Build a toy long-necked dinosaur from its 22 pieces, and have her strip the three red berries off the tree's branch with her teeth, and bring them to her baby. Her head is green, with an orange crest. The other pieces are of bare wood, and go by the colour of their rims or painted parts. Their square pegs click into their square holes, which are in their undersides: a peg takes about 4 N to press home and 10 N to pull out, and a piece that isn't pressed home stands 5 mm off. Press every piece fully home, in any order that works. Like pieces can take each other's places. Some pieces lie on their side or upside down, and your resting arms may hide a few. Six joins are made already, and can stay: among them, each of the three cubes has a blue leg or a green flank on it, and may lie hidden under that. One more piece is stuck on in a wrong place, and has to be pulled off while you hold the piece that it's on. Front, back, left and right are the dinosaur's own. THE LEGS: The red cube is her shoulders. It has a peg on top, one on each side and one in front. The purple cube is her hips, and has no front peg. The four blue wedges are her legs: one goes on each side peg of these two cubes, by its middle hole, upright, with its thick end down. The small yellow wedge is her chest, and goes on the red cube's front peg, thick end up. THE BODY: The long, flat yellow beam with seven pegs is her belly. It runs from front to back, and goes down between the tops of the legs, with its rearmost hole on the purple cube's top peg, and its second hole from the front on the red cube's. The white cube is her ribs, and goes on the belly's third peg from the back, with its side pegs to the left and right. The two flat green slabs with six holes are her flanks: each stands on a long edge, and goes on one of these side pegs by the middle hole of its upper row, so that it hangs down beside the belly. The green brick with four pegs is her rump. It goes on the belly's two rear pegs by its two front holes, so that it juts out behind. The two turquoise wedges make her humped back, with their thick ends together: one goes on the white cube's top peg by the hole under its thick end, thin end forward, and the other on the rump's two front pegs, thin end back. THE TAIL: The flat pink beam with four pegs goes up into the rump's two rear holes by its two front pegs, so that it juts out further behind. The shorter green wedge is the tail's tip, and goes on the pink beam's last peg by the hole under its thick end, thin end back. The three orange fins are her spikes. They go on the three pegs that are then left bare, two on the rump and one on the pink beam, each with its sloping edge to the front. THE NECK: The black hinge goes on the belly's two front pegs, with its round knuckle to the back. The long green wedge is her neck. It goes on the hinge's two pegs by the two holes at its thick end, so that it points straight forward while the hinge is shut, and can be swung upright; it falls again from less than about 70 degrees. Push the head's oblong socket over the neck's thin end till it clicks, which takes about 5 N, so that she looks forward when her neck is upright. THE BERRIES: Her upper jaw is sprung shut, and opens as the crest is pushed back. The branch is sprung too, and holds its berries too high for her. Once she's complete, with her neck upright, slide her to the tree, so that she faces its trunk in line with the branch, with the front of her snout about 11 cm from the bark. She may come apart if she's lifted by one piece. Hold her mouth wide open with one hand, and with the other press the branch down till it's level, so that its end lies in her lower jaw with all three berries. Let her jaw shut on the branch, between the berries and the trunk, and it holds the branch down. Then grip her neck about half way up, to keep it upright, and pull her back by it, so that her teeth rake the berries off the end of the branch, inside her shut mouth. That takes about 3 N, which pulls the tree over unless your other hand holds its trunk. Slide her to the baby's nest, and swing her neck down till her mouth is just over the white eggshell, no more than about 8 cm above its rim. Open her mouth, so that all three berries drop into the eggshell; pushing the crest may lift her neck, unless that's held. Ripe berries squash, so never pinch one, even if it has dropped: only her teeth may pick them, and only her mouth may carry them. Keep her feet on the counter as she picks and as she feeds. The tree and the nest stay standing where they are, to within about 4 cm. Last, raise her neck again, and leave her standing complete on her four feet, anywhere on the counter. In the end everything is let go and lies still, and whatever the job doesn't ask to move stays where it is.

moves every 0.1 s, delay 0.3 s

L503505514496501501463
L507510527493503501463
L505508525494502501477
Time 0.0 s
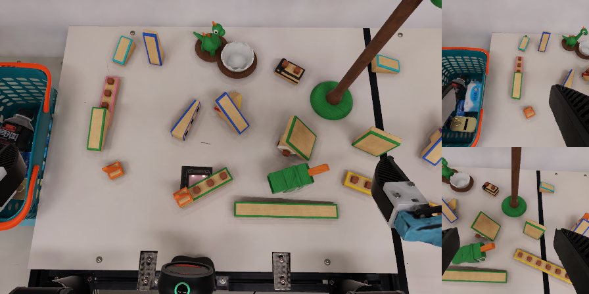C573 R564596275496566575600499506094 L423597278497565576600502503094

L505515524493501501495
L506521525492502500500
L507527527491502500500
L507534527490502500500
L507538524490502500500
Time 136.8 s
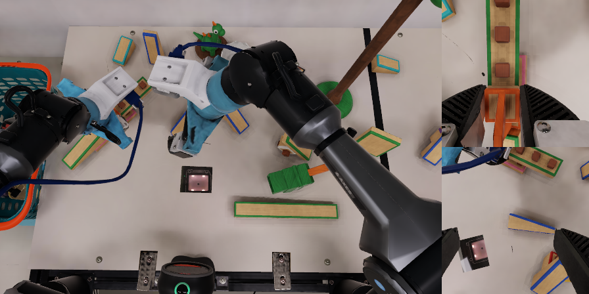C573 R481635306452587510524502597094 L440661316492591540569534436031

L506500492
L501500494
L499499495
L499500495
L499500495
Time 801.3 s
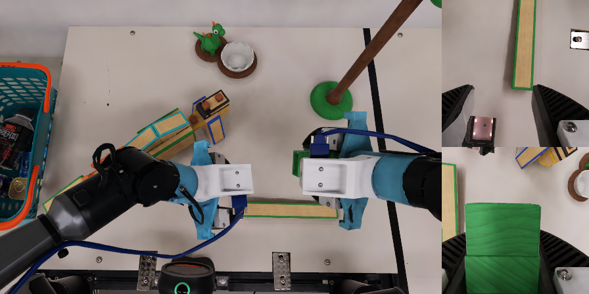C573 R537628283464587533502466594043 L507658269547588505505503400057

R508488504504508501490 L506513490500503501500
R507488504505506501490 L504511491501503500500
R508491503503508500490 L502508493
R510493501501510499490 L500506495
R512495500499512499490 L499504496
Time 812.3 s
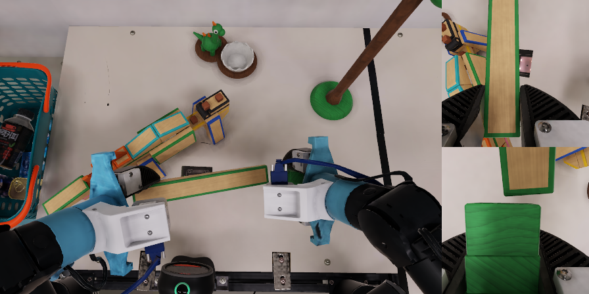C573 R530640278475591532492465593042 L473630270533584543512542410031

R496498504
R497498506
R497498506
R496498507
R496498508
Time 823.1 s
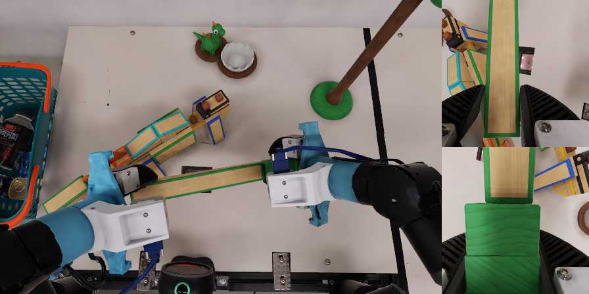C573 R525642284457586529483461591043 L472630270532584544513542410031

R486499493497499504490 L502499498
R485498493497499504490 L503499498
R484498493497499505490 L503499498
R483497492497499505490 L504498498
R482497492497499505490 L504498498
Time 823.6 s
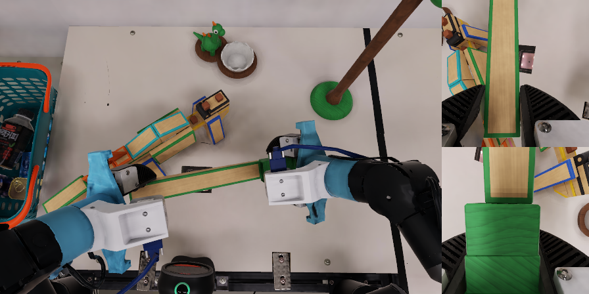C573 R524643284458586528482461591043 L471631270531584544513543410031

R479495491497499505490 L506497498
R477494490497499505490 L508496499501502497490
R477493489497499506490 L514493501502503495490
R477491488497498507490 L519490503504503493490
R477490487497497507490 L523487504504504491490
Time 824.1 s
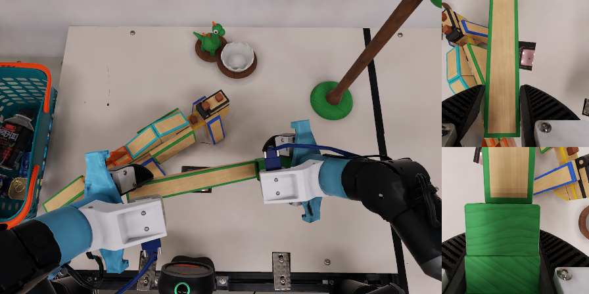C573 R522645285458586528482462591043 L470631270529585544513542410031

R476490486497497507490 L527484504505504489490
R478491485497496506490 L527484504505504489490
R484493487497497505490 L520486504504502491490
R489496488497497503490 L512491504502501494490
R489496487497497503490 L510492504502500495490
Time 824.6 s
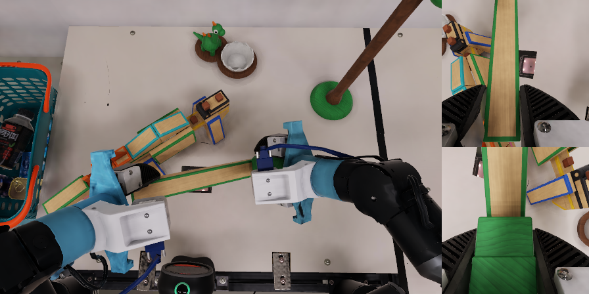C573 R517643284454584528484461591043 L475629271536581546512545411031

R488495486497496503490 L509493503501500496490
R488495486497496504490 L508493503501500496490
R488495486497496504490 L508493504502500496490
R488495486497497504490 L508493504502500496490
R490496487497497503490 L503497502500499499490
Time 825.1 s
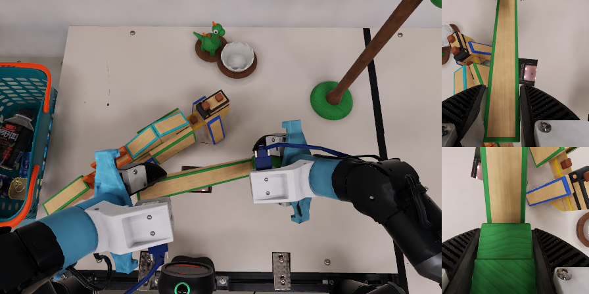C573 R517643285454584528485461591042 L476628271538580546512545412031

R492496488497497502490 L498500500499499501490
R494496489497498502490 L495502500499498502490
R495497490497498502490 L493503499498498503490
R496497490498498502490 L491505498497498504490
R496497490498498501490 L490505498497498504490
R499498491497498501490 L489507498497498505490
R502498492498498501490 L488508497497498506490
R505499492498498501490 L487509496496498506490
R504499492 L487509497496498506490
R503499492 L487509497497498506490
R503500493 L486509497497498506490
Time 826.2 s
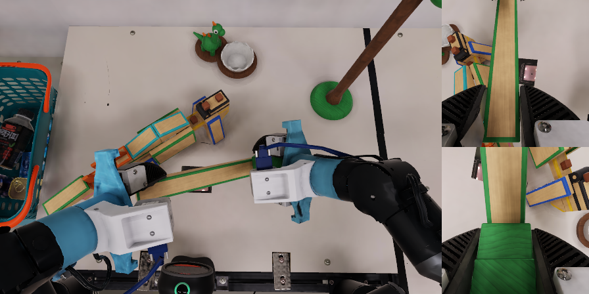C573 R518643284453584527484462591042 L476628271538580546512545411031

R503500492 L486509497497497506490
R503500492 L486510497497498506490
R503500492 L486510497497498506490
R503500492 L486509497497498507490
R503500492 L486509497497498506490
R502500493 L486509497497498506490
R501500495 L486510498497497507490
R501500496 L485509498497497507490
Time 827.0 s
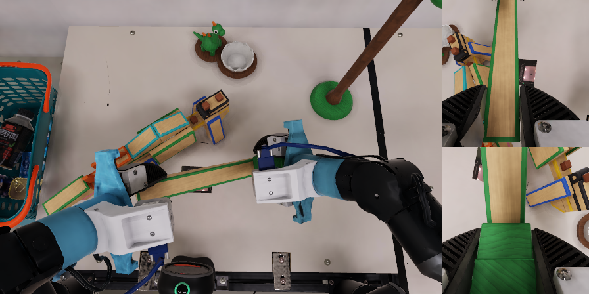C573 R518643284453584527484462591042 L477628271538580546512545411031

R501501497 L485509498497497506490
R500500497 L485509499497497507490
R500500497 L485509499497497507490
R500501497 L485509499497497507490
R500501497 L485509499497497507490
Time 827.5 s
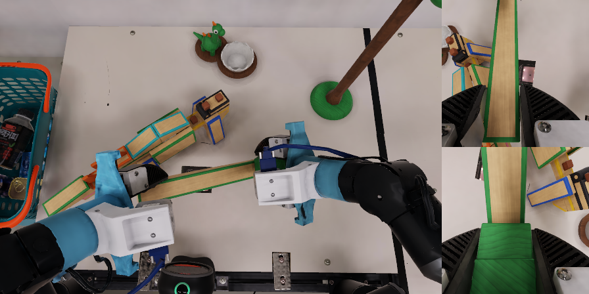C573 R518642283453584526484462591042 L477628270538580545512544411031

R500501497 L485509499497497507490
R500501497 L485509499497497507490
R500501498 L485509499497497507490
R500501498 L486509499497497506490
L488508499498498505490
R502501500 L491504500499499503490
R503502501 L493503501
R503502501 L494503501
R503502501 L494502501
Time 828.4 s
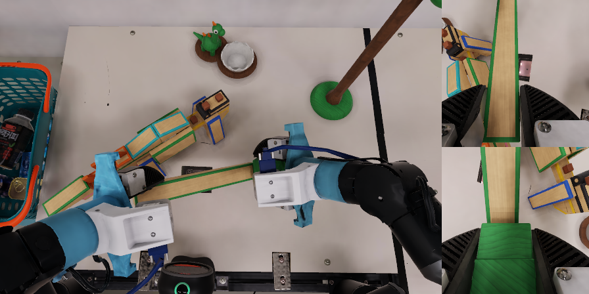C573 R518642282451584526485463592042 L475629269535583543511542410031

R503502501 L494502500
R503502501 L494502500
R503502501 L494503500
R503502501 L494502500
R502502501 L494502500
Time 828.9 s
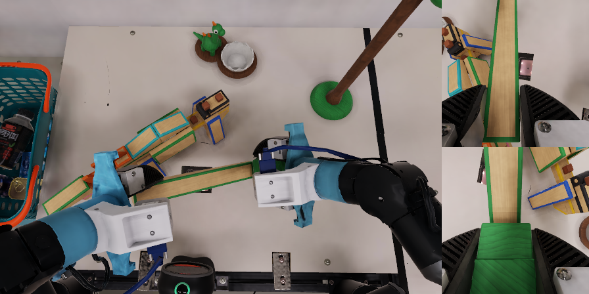C573 R518642282451584526484463592042 L474629270534583544511542410031

R502502500 L494502500
R502502500 L495502500
R502502501 L495502500
R502502501 L495502500
R502502501 L496502500
R502502500 L496502500
R502502500 L496502500
R501502500 L496502500
L496502500
R501501500 L496502500
R502501501 L497502499
R502502501 L497502499
R504502501 L497502499
R507502501 L497502499
R509502502 L497502499
R507502501 L497502499
R503502500 L497502499
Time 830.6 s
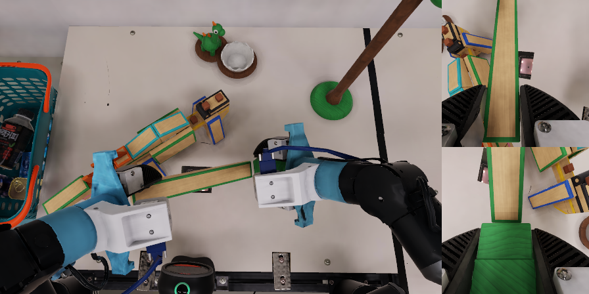C573 R518642283452584526483463591042 L474630270534583544511543410031

R501502499 L497501499
R501502499 L497501499
R501502499 L498500499
R501502499
hold
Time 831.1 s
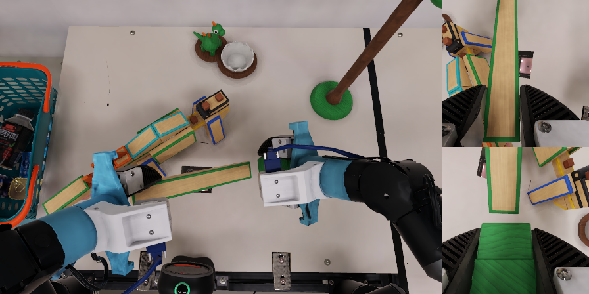C573 R520642283452584526483462591042 L474630270533584543511542410031

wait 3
R498501500
R496502499499500501490
R495503499
R494503500499499502490
R494504501
R493504502500499502490
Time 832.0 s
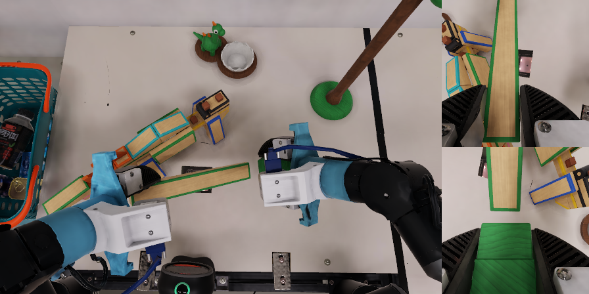C573 R520643283452584525484463592042 L473630270533584543511542410031

R493506502499500502490
R493506502499500502490
R491504501 L502499501501500499490
R488502501 L504498502
R488501500500499501490 L510494504502501496490
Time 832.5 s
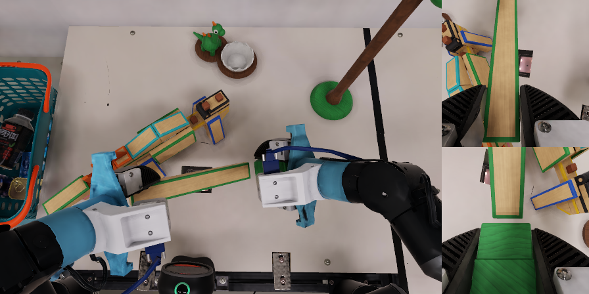C573 R517644282449583523484464592042 L473630270533584543511542410031

R489500500499499502490 L515491506504501493490
R491499500 L519488507505502491490
R490498500500499502490 L522486507505502491490
R490498499 L523484507505502490490
R491498498499499502490 L524482508505502489490
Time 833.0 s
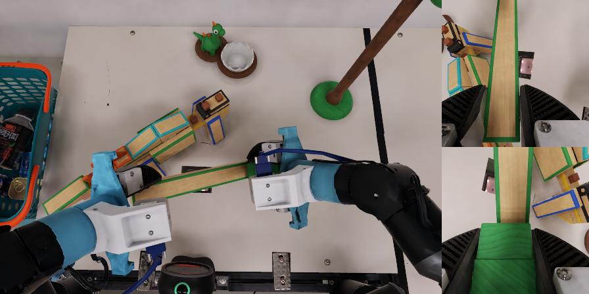C573 R514644281447582522483464592042 L474630270534583544512543411031

R492499499 L521483508505502491490
R494500498 L519485507504502492490
R495501498 L517486507504501492490
R495501498 L516486507504501492490
R495501498 L516486506504501493490
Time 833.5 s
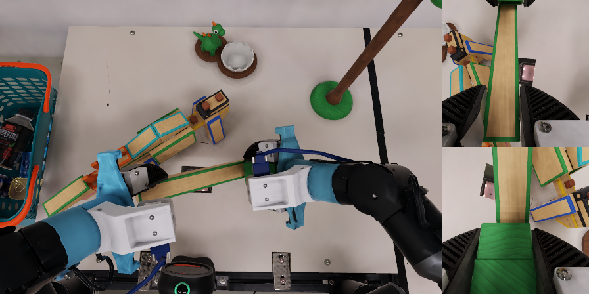C573 R513643281446581523484463591042 L477629271537581545512544411031

R495502497 L516486506504501493490
R498503499 L509490504502500495490
R501504501499500499490 L503493503501500498490
R503505501 L499495502500499499490
R504505501499500498490 L496497501500499501490
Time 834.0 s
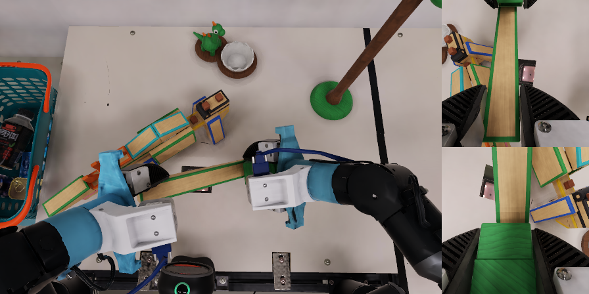C573 R513643281445580523484463591042 L477629271538581545512544411031

R505506502 L494499500499499502490
R504506502499501497490 L494499500
R506506502 L495499500499499501490
R508507502 L495499499499500502490
R509506503 L495500499
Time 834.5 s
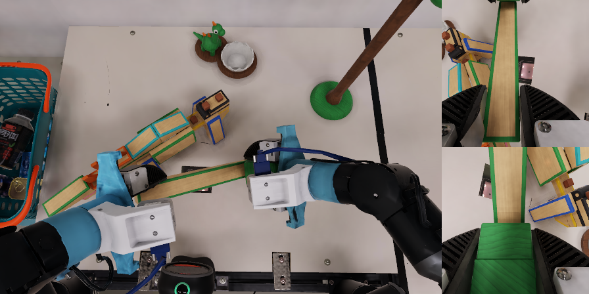C573 R514643282446581524484463591042 L475630270535582544512543411031

R508506502 L496499499500500502490
R505505500 L498498500
R502504500 L500498500
R500504499 L501497501
R500503499 L501497501
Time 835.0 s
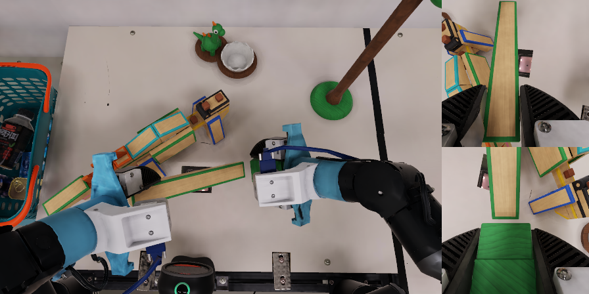C573 R517644283448582524484463591042 L473631269532584544512542410031

R500503499 L501497501
R499503499 L501497501
R500503500 L501497501
R500503500 L501497501
R499503500 L501497501
R499503499 L501497501
R499503499 L501498501
R499503500
R499503500
R499503499
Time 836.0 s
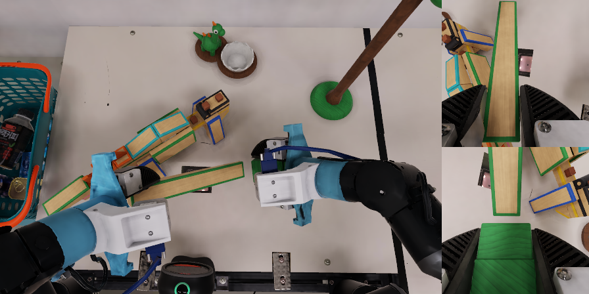C573 R517644283448582524484463591042 L473630270533584544512543410031

R499503499
R504503501
R509503502500500500490
R519498498500504495490
R524493493500507491490
R526490491500509489490
R519493494500506491490
R515493497501505493490
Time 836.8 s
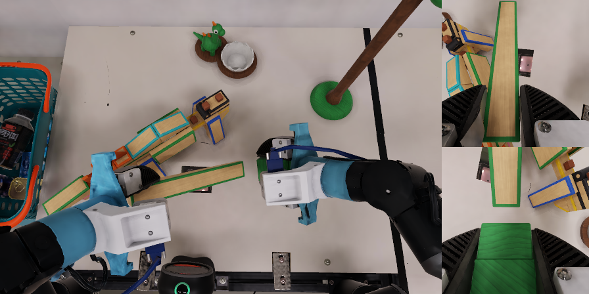C573 R522643283451583527486463592042 L473630270533584544512543410031

R513492498501505493490
R513491498501505494490
R512492498501505494490
R510493499502504495490
R509493499502504496490
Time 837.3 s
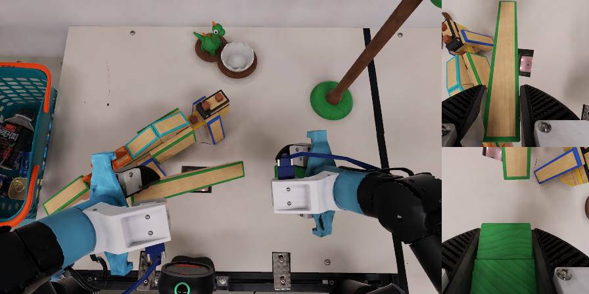C573 R529641279463588529489465593042 L473630270533584544512543410031

R508493500502503496490
R508493500501503496490
R507493501501503497490
R504494502502502498490
R502495502
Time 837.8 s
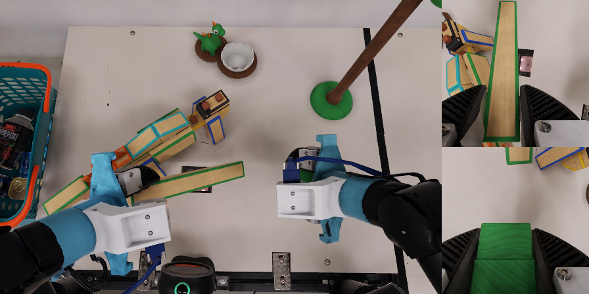C573 R532640278470590531491465593042 L473630270533584544512543410031

R500496503
R500497503
R500497503
R500497503
R500497503
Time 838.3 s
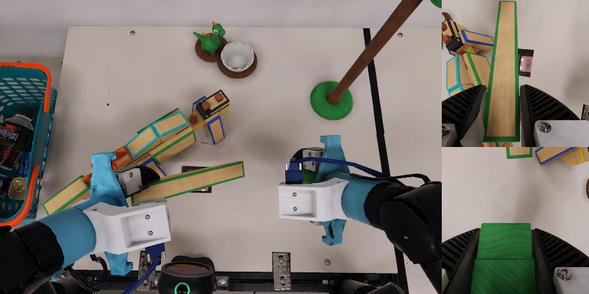C573 R533639277471591531492465593042 L473630270533584544512543410031

R500497503
R500497503
R500497503
R500497503
R500498502
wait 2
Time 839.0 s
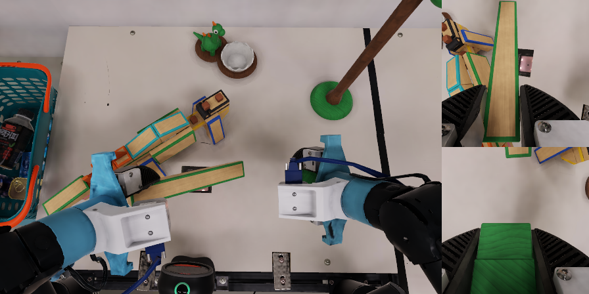C573 R533639278472590532492464593042 L473630270533584544512543410031

hold
R503492501500505502490
R507485500500511505490
R511480499500516507490 L512492503498501497490
R514481498499518508490 L525484506496502495490
R511487497499514506490 L525484506496503495490
R509490497498513506490 L529488506495503494490
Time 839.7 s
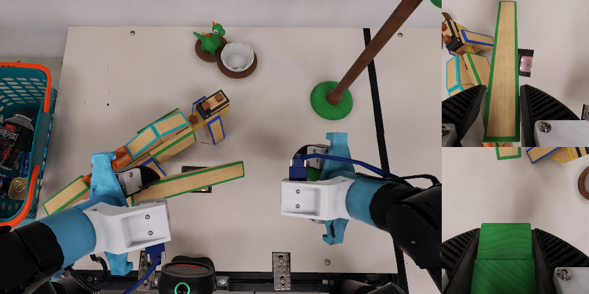C573 R535633279471588537504462592042 L475628271534583544512542410031

R508491497498514507490 L533490506493504494490
R509490498499515507490 L538490508493504493490
R509491498499515507490 L542493509493504492490
R510492498499515507490 L543498509493505491490
R510493498499515507490 L543501510493505491490
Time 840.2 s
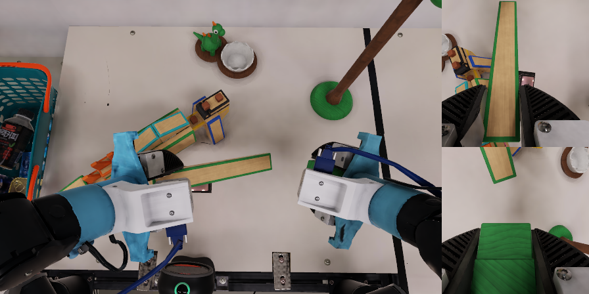C573 R539629278472586543524463590042 L487623274542583537512536407031

R511494498499515507490 L543506510493504491490
R511495498499515507490 L543510511494504490490
R511496498499515506490 L542512511494503490490
R511497497498515507490 L540516510494504491490
R512499497498515507490 L539520510494504491490
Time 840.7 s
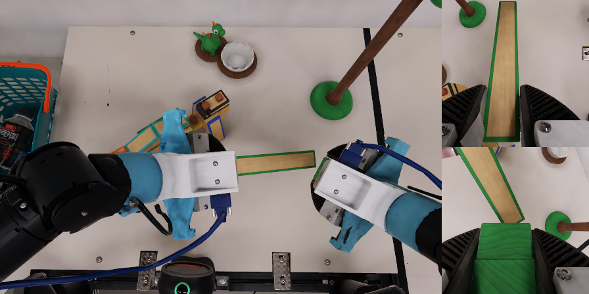C573 R543625278473583549545466582042 L504624279553580527510526404031

R511499497498515506490 L537521509495503492490
R510500497498515507490 L535524509495503492490
R511501497498515507490 L533526509495503492490
R511501497499514506490 L532526508495503492490
R511502498499515506490 L530528508496502493490
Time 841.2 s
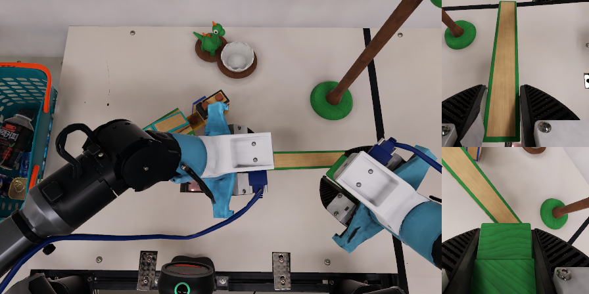C573 R547622278476580555564471571042 L519634283562576517507517402031

R511501498498515506490 L529530507496502493490
R512501499499515506490 L528530507496502493490
R511500499499515506490 L527532506496502493490
R511499499499515506490 L525532506495502494490
R511499499499514506490 L523529506496502494490
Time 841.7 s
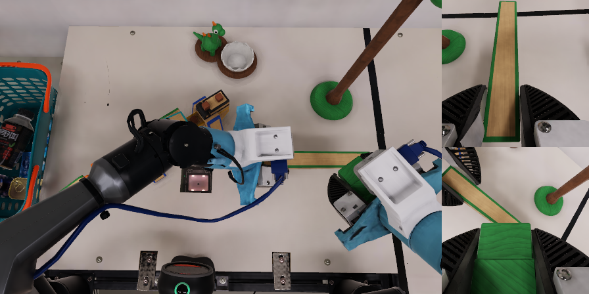C573 R551621277480578559580478556042 L532647286569571511504511401031

R508500499499510504490 L517519504497501495490
R507500499499508503490 L513515502498501496490
R507500499499508503490 L511513501498501497490
R506499499499507503490 L510512500498501497490
R506499499500506502490 L509512499498501497490
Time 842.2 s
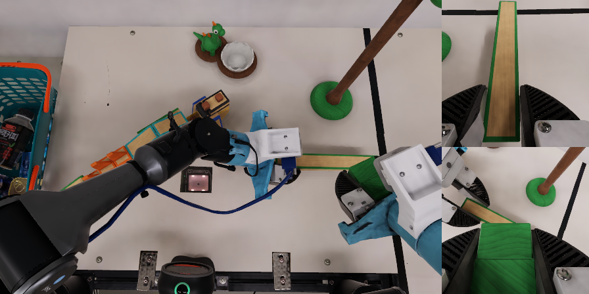C573 R554619277484577562589485542042 L539660289574567506502507400031

R505499500500505501490 L508509499498501497490
R505499500500505501490 L507507498498501498490
R504499500499504501490 L506505498498501498490
R503499499499503501490 L506505498498501498490
R503499499499503501490 L506505498498501498490
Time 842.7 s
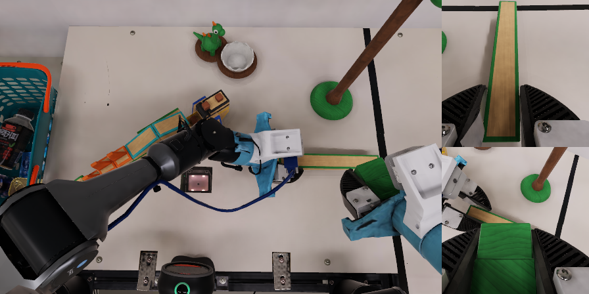C573 R556619277487577563593487534042 L542665290575566506502506400031

R503500499499503501490 L505504497498501498490
R502501500 L504501497498501498490
R502501500 L503499496
L502498496
L502497496
